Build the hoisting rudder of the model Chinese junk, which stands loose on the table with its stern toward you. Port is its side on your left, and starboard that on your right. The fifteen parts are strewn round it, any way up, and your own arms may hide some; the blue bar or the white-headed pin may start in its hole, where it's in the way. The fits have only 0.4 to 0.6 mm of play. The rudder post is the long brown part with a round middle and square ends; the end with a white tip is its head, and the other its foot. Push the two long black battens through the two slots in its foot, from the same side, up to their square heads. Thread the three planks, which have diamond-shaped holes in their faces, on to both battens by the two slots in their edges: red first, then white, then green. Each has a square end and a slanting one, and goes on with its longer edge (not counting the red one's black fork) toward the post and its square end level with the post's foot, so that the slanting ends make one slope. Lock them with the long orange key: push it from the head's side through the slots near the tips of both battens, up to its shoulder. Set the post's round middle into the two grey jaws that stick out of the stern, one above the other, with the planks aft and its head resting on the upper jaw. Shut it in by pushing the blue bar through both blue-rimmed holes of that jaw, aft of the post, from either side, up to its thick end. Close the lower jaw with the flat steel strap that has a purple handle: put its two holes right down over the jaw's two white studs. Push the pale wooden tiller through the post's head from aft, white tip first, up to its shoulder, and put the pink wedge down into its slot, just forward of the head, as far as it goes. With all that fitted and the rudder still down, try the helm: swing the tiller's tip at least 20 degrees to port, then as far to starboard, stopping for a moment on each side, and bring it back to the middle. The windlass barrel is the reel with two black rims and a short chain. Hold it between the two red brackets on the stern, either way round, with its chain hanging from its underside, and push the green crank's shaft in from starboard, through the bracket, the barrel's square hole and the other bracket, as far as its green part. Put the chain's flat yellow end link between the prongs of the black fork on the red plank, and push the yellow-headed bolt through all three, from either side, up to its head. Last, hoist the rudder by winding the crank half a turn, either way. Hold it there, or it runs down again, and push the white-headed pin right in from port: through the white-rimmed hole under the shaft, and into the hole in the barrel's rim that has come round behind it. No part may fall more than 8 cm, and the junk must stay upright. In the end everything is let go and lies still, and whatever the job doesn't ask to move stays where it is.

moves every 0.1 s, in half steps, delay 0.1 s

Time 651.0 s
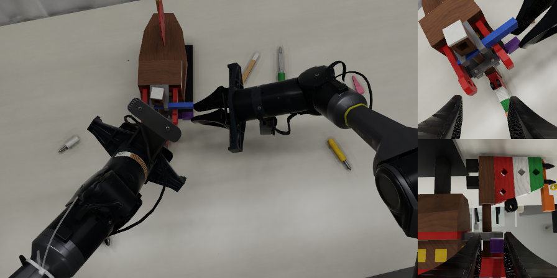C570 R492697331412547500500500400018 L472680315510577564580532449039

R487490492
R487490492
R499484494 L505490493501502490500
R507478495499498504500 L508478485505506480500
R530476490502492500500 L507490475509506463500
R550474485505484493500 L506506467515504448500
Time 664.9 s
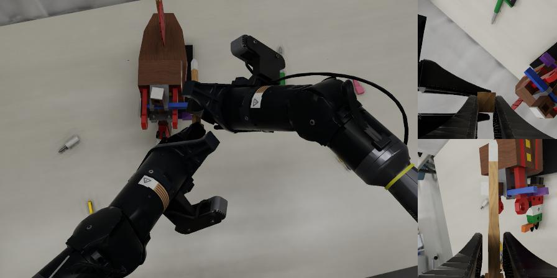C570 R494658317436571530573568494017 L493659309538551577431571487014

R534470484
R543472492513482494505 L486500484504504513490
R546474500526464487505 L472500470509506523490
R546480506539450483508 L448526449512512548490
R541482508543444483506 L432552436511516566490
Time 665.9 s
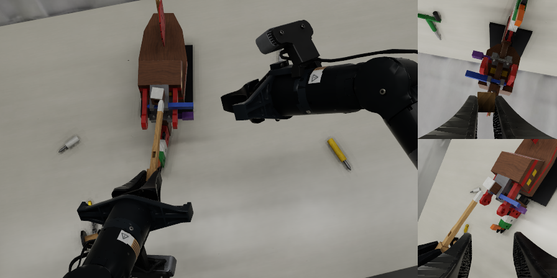C570 R508651318430567523564546561038 L474674294516559579402514510014

R517500512553446497500 L476546513510508534490
R511510511553446497500 L490530513504504519490
R505518511551446497500 L495518507501500508490
R499526510545452496500 L497508504
R495530507541456497500 L500508502
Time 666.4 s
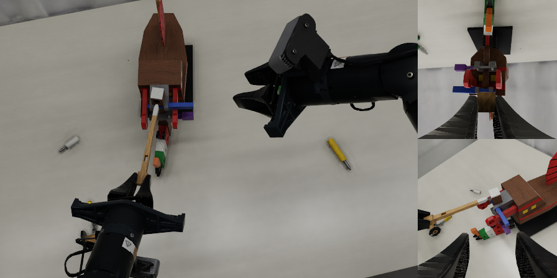C570 R510650320422559521534513593040 L471679295512557581401501515014

R493528505530466500500 L500508502
R493524505522474501500 L498508502
R497518504510486501500 L498506502
R499516504502494500500 L498504502
R502514502
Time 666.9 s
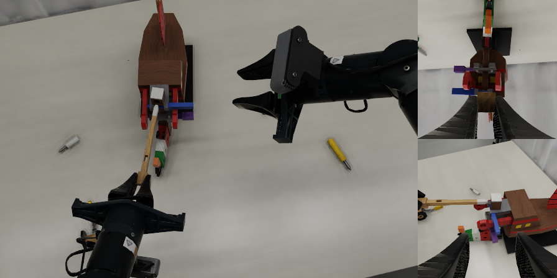C570 R509653321419555518518495598040 L471680295512557581401500514014

R502514502494500499500
R502514502494500499500
R502514502494500499500
R502512502494500499500
R500508500
hold
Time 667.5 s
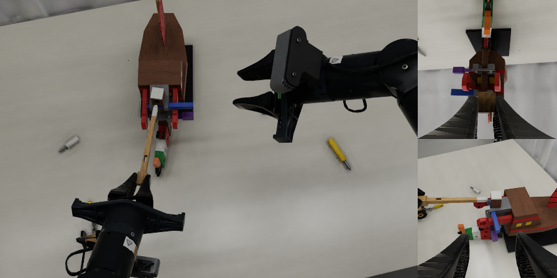C570 R510654322419556517518496598040 L471680295511558581401500514014

hold
hold
L501500506
L503500510502498502490
L503498508
L505494507
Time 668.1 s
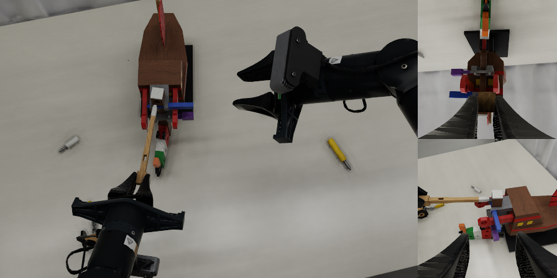C570 R510654322419556517518497598040 L471681296510558581401498514014

L503490504
L503490504
L503490504
L501490504
L501490504
L502494502
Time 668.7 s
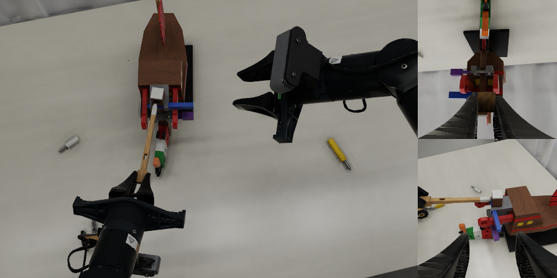C570 R510654322419556517518497598040 L471681297510558581401499513014

L502496502
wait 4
L502500502
L501500504
L501500504
L501500506
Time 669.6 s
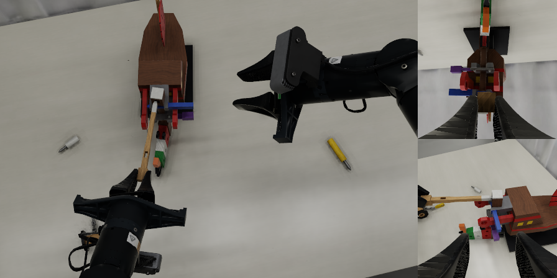C570 R510654322419556517518497598040 L471680297510557582401499513014

L503500506
L503500506
L503500508
L503500510
L504500513
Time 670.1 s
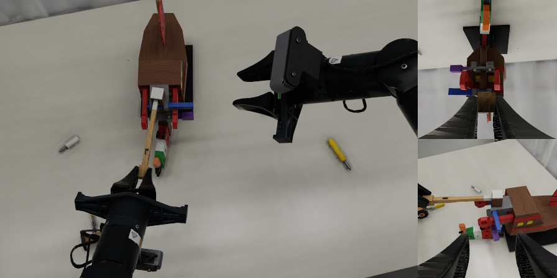C570 R510654322419556517518497598040 L472680299509557582401498512014

L504502517
L502502512
L501502506
hold
hold
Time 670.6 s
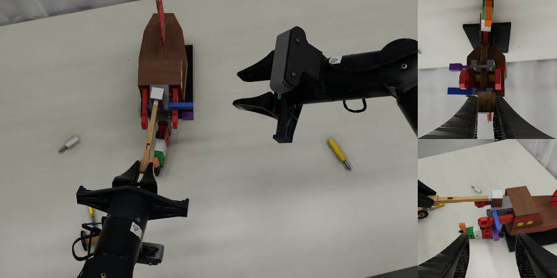C570 R510654322419556517518497598040 L472680301509557582401498513014

hold
L498502502500504498490
L495502505500508498490
L497502510500506498490
L497504510
L499504510
L500504512
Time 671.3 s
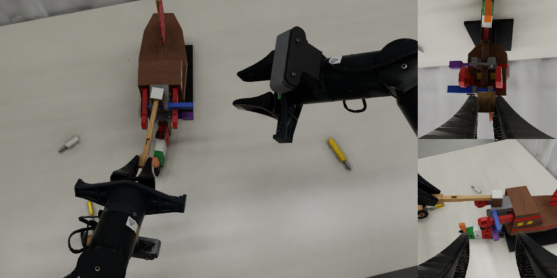C570 R510654322419556517518497598040 L471680303512556582401499516014

L504502515
L504500517
L504500515
L504500515
L504500517
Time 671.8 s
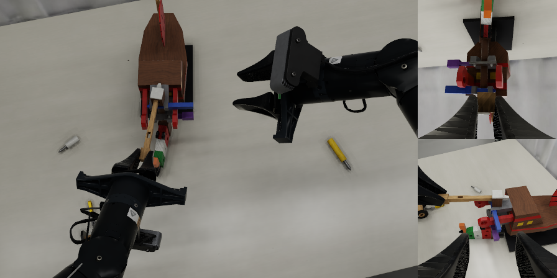C570 R510654322419556517518497598040 L472680306512557582401499515014

L504500517
L502500514
L502500514
L502500516
L504500519
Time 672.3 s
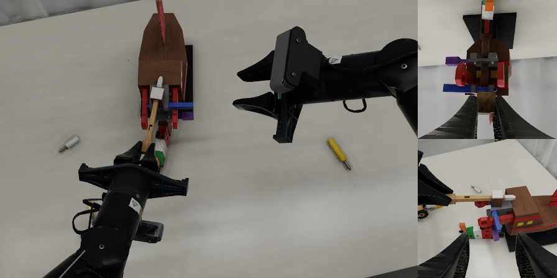C570 R510654322419556517518497598040 L472680309512557582401500515014

L504500517
L502500514
L502500514
L504500517
L504500517
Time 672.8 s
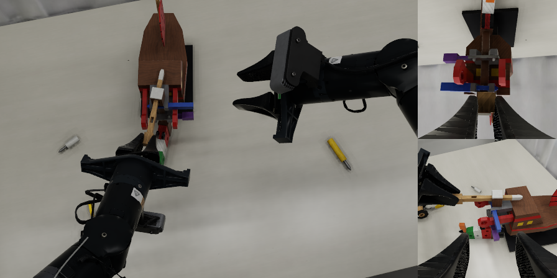C570 R510654322419556517518497598040 L473680313512557581401500515014

L504500517
L502500514
L504500517
L502500514
L504500515
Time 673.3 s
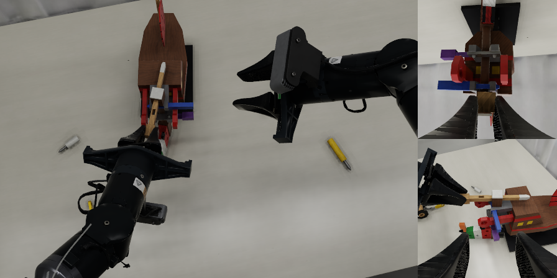C570 R510654322419556517518497598040 L473680316512557582401500515014

L504500517
L504500517
L502500514
L502502514
L504502515
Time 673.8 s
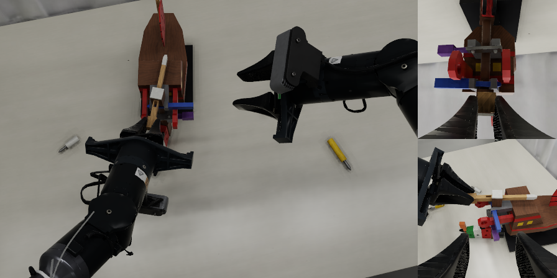C570 R510654322419556517518497598040 L474680320512556582401499516014

L504502517
L502502514
L502502514
L504502515
L504502515
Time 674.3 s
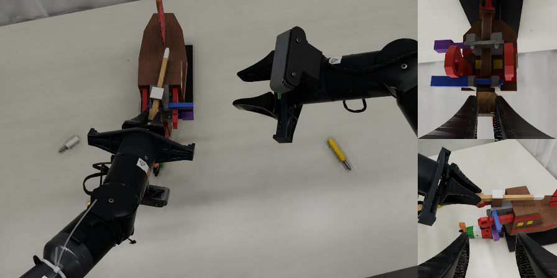C570 R510654322419556517518497598040 L475680323512556582401498516014

L502502514
L502500514
L504502515
L503502510
L503502508
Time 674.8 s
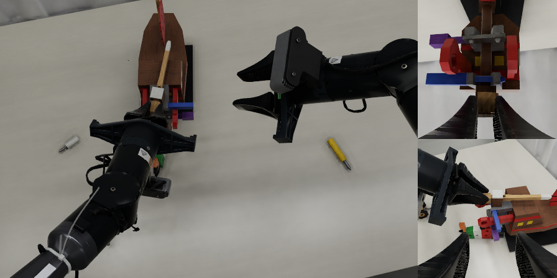C570 R510654322419556517518497598040 L475680327512556582401498516014

L501502506
L501502504
L501502504
L500500500500500500490
hold
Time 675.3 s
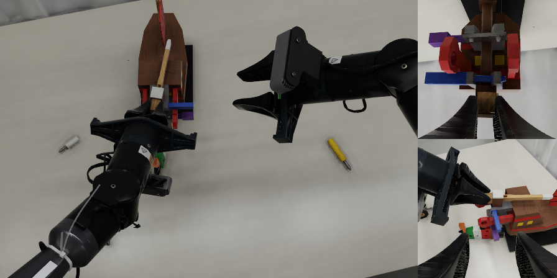C570 R510654322419556517518497598040 L475680327512556582401498516014

hold
hold
L500500500500500500514
L500500500500500500507
hold
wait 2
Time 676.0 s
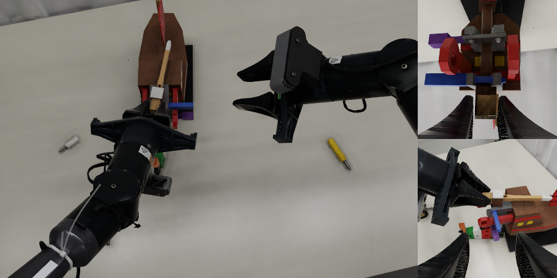C570 R510654322419556517518497598040 L475680327512557582401498516021

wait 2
R511488508498504500500 L499494492
R522476515496510497500 L498488484
R549502539487524488500 L497482461497498494500
R571534560481534479500 L494482441494496487500
R586564570475540475496 L502508426481488463505
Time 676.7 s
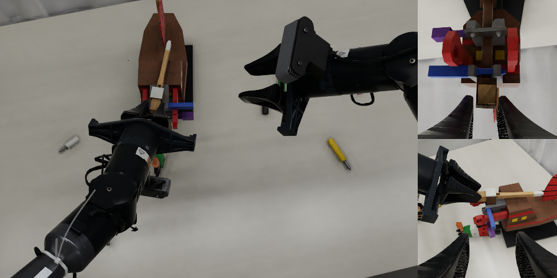C570 R515654326423560521528502596040 L475676323514556582401501516021

R590578570473544474500 L510532423469480443505
R592582565475544475500 L520546428463474430500
R592578565479544475500 L527548435462472424500
R595578563481544475500 L528542443464470423505
R599578560483544476500 L527536449464466423505
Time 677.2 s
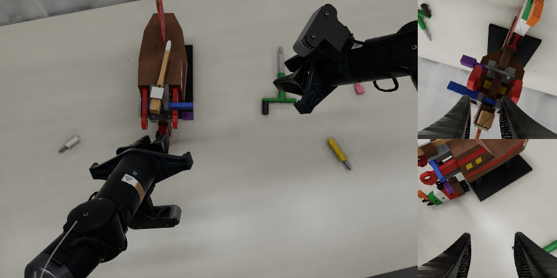C570 R532672337442578525555514583037 L478683310526565572409542495028

R602576554483544476495 L522530455464464423505
R604576552485544476495 L520524458464462423500
R607576546487544476500 L517518464464460423500
R607574544489544476500 L514514470464458423500
R610576539489542476500 L511508475466456425500
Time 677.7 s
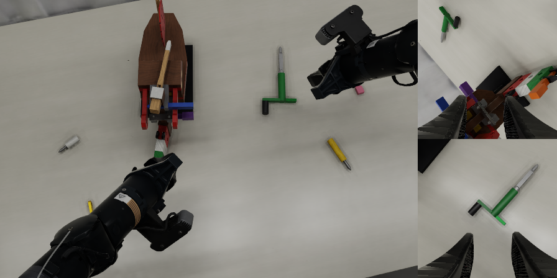C570 R551688346464589528578513561032 L481688303540564565446574461032

R611578533489542476500 L507504479466456425500
R611580529489540476500 L502498482468454425506
R610582525491540477500 L500496486468454423506
R598580521493534479500 L495492493470452423505
R586574520494530481500 L490490497472450424500
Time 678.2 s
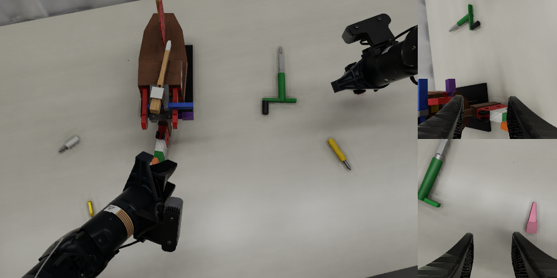C570 R570705350485595526593505536032 L482689300549556566500576435039

R562562516498520486500 L484488502474450426500
R543550514501512490500 L477486505474450426500
R525528509503506494500 L468484510476448426500
R517510506 L464484511478448424500
R514502504 L457484517482446425500
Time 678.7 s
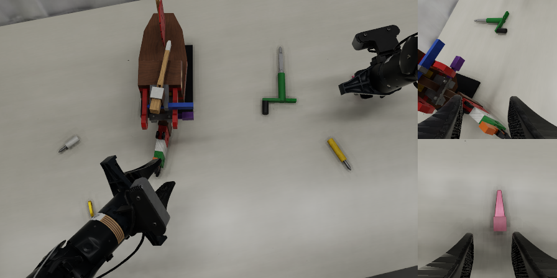C570 R577715352492597524596501527032 L477688302549545575555551433040

R514500504 L451486520484446425500
R512500504 L450490524485450431500
R512500504 L450496526486452438500
R510500503 L462502527490464452500
R506498503 L470506528495472465500
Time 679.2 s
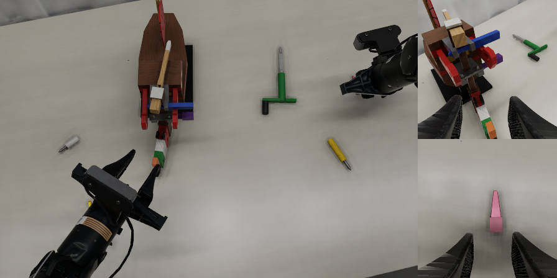C570 R578715352493597525596500527032 L469685307540533586588513454040

L482506518497482479500
L489502509500490488500
L493498505501494492500
L496496503501496494500
L496496501
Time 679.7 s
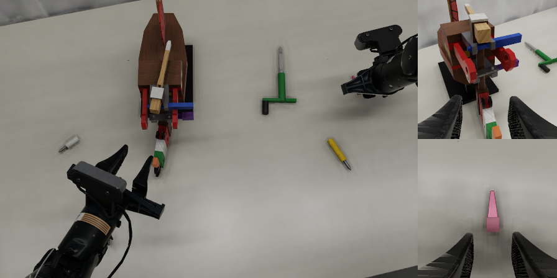C570 R579715352493597525596499527032 L467687309537532588591506460040

L496496501
L496498501
L496498501
hold
hold
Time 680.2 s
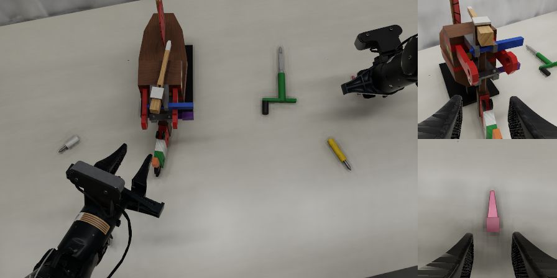C570 R579715352493597525596499527032 L467686310536530588592505461040

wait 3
R499512504
R499524506
R499522506
R499526506
R497526506
R497526508
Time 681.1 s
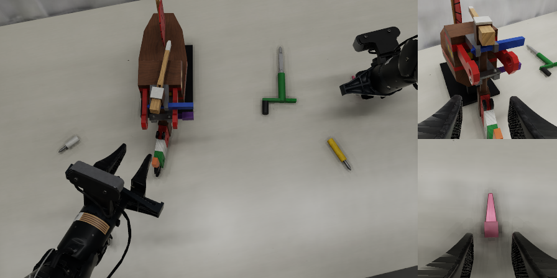C570 R579718354494596526596499527032 L466686309536531588592505461040

R495518505
R495516505
R495514505
R495518507
R493518509
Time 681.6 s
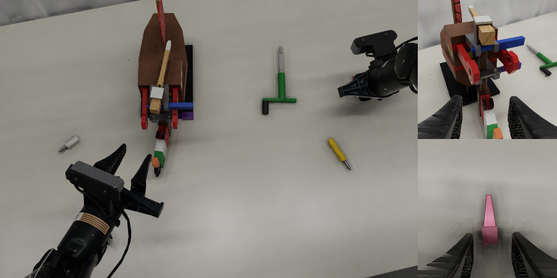C570 R579722354494597525596499526032 L466686309536531588592505461040

R493514507
R493508505
R495502505
R493500505
R493500505
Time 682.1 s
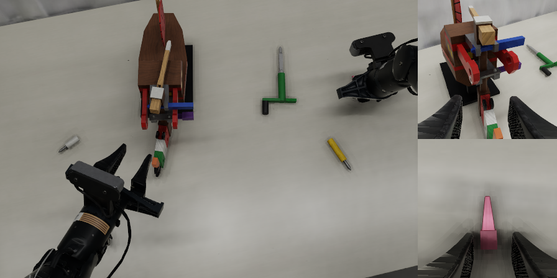C570 R579724354494597525596499526032 L466686309536531588592505461040

R493500505
R496500503
R497500504
R497500504
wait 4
R500500500500500500475
R500500500500500500475
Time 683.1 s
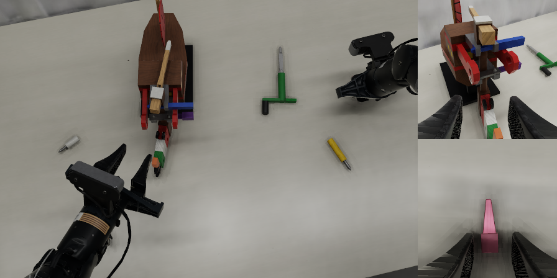C570 R579724355494597525596499526018 L466686309536531588592505461040

R500500500500500500489
R500500498500500500494
R500500498500500500494
R500500500500500500494
hold
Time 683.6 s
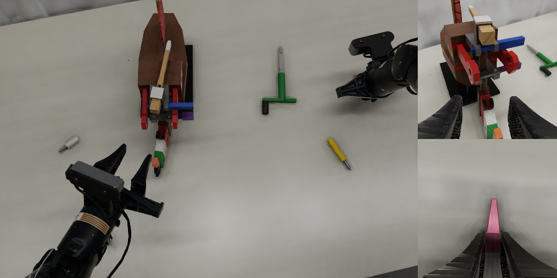C570 R579724355494597525596499526013 L466686309536531588592505461040

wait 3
R500490498 L498480502505500505500
R502480498 L495458505509500509500
R474454501500514512490 L492446513514502530500
R447428505499528524490 L489438523516502547500
R412418508499546538490 L492440527514504558500
R390422510496554548490 L497446524512508560500
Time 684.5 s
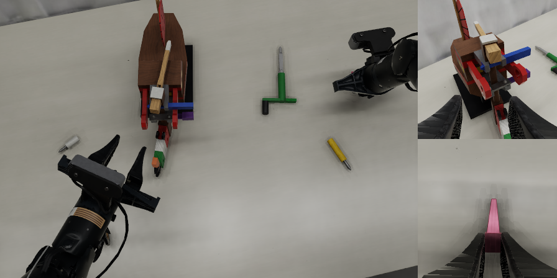C570 R572717356488596526599509515013 L464678312530531590588527462040

R376430504491558553490 L510452519509514554500
R373434501486558557490 L516456516508516547500
R371434497484556556490 L522466517505514535500
R374432493480554558490 L524474519505512527500
R374430489476552557490 L518482515504508515500
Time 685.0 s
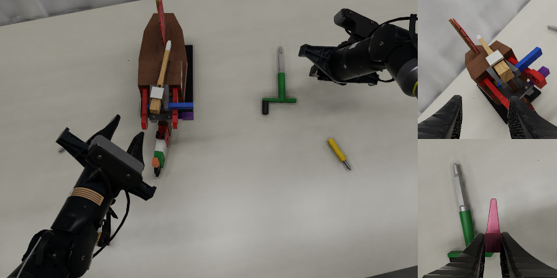C570 R544705357463589527584545469013 L466671317527535590571556457040

R375428487472550559490 L513490508501506506500
R375426481468548558490 L510494503
R376424477466546558490 L510494501
R379420472460544557490 L510492501
R381418470458542559490 L508492503
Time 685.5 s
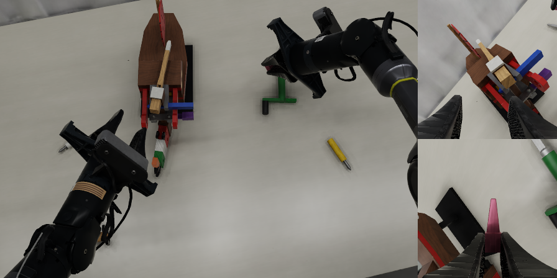C570 R521694355443578526550558436013 L466671318527535590570556457040

R384414464454538558490 L508494501
R384414460450534558490 L506496501
R387410455446532557490
R389408451444528557490
R394408446440524557490
